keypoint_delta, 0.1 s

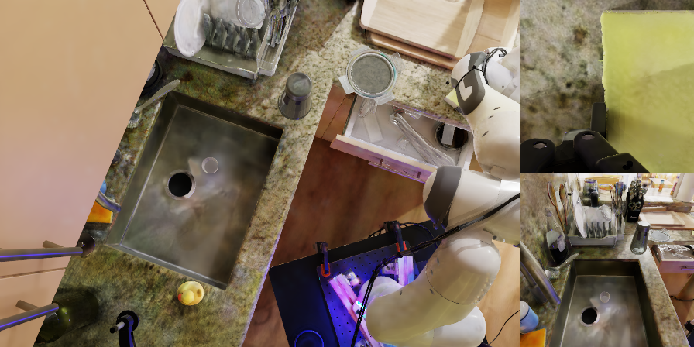R 635 1210 422, 0 100 0, -71 0 -71, 66. Camera 1387, 0 99 16, 100 0 0

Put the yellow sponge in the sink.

R500500500471500471529500529
